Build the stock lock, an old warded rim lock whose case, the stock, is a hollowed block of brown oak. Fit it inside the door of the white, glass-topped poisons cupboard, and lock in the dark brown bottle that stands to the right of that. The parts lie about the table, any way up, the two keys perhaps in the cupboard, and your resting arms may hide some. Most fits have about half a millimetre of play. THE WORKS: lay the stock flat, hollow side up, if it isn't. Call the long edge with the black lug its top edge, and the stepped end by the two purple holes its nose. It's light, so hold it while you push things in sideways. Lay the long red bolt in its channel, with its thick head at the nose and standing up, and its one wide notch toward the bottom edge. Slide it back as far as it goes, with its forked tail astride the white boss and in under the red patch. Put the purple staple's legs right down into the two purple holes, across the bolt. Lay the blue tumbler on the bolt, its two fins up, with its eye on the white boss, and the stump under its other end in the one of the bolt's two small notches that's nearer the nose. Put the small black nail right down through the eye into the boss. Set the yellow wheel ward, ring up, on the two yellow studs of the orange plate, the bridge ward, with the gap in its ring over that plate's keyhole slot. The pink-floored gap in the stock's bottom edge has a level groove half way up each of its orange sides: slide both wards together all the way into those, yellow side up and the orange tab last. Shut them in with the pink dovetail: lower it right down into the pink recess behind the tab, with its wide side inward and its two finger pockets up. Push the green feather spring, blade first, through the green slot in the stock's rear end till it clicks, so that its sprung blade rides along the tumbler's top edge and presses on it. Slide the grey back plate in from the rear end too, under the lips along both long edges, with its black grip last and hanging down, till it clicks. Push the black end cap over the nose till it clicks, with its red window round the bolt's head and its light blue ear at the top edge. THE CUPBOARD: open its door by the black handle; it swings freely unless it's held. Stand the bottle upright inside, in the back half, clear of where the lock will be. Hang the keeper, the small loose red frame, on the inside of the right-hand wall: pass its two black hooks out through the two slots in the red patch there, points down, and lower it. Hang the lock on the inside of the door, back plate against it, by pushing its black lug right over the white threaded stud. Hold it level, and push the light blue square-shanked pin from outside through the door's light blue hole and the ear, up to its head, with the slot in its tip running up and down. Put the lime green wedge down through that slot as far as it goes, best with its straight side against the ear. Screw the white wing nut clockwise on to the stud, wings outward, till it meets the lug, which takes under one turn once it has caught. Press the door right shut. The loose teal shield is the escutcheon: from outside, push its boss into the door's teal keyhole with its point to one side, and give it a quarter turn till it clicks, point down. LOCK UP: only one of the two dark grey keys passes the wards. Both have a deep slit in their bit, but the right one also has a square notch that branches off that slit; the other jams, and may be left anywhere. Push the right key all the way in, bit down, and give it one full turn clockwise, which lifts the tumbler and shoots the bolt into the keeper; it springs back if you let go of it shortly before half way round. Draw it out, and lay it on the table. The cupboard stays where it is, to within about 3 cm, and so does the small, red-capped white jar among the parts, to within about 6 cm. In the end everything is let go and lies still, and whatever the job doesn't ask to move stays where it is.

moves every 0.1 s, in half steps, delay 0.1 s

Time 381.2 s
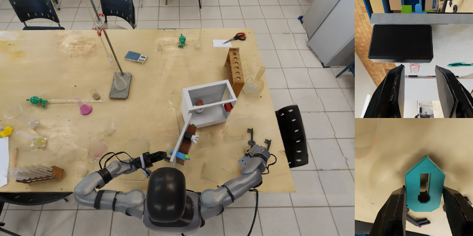C564 R601754315526595517443500582037e567683278 L485704305595499530501600500032e413681265

L509514576531502490469
L532526592545506489483
L544530592552504491500
L548524573546502493500
